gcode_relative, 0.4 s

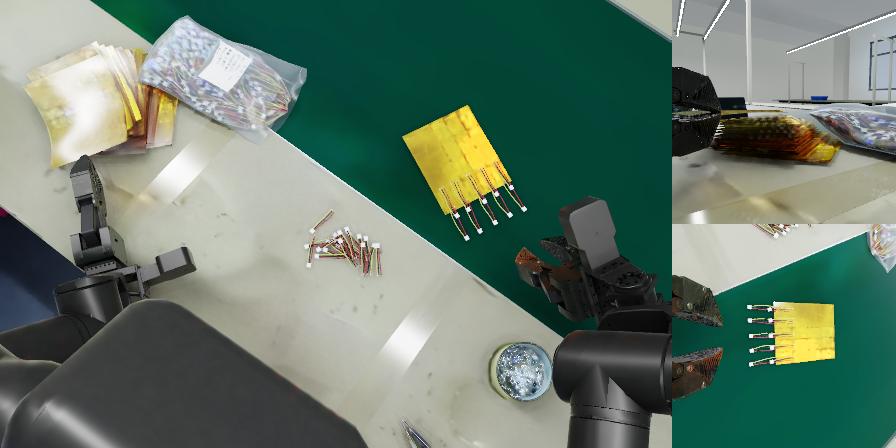R 469 -149 108, 24 44 -87, 88 -48 0, 23. L 193 457 59, 62 78 -9, -5 -7 -100, 1. Camera 155 -38 1164, 17 12 -98, 60 -80 0

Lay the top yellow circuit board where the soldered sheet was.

T1 G91 G1 X0.0 Y0.0 Z0.0 A0.0 B0.0 C0.0 S24.1
T2 G91 G1 X-7.5 Y-18.9 Z36.5 A0.0 B0.0 C0.0 S0.0
